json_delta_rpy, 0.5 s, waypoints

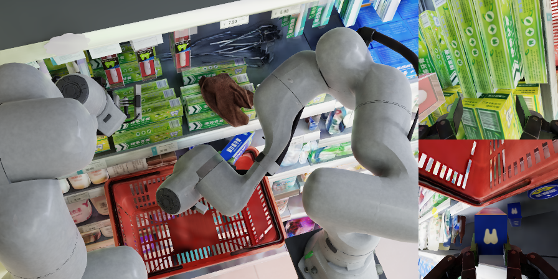R 370 -116 -79, 51 -56 -65, 73 68 -2, 35. L 503 170 110, 43 -13 -89, -88 18 -45, 77. Camera -268 113 1250, 47 -14 -87, -28 -96 0

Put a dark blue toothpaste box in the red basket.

{"right": {"position": {"x": -65.9, "y": 22.4, "z": 23.0}, "rotation": {"roll": 12.9, "pitch": -9.3, "yaw": -10.1}, "grip": 0.00}, "left": {"position": {"x": 0.1, "y": -0.1, "z": 0.0}, "rotation": {"roll": 0.0, "pitch": 0.0, "yaw": -0.1}, "grip": 0.89}}
